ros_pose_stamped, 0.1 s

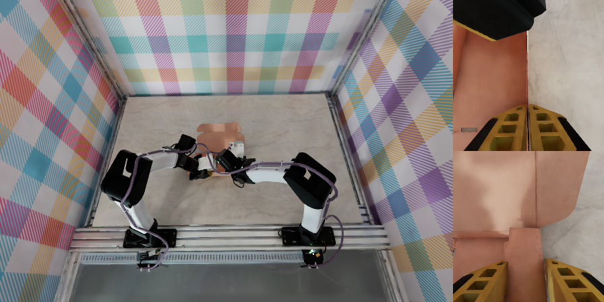R 320 -29 53, 70 5 -71, 2 -100 -5, 34. L 267 81 31, 0 -64 -77, -100 -2 2, 1. Camera -162 0 963, 50 0 -86, -1 -100 -1
right_pose: {position: {x: 0.3202, y: -0.0292, z: 0.0533}, orientation: {x: -0.926, y: -0.002, z: -0.377, w: 0.028}}
right_gripper: {position: 0.0343}
left_pose: {position: {x: 0.2674, y: 0.0810, z: 0.0308}, orientation: {x: 0.672, y: -0.657, z: 0.238, w: 0.245}}
left_gripper: {position: 0.0012}

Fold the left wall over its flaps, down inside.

right_pose: {position: {x: 0.3202, y: -0.0292, z: 0.0534}, orientation: {x: -0.926, y: -0.002, z: -0.377, w: 0.028}}
right_gripper: {position: 0.0113}
left_pose: {position: {x: 0.2674, y: 0.0810, z: 0.0308}, orientation: {x: 0.671, y: -0.657, z: 0.239, w: 0.246}}
left_gripper: {position: 0.0000}
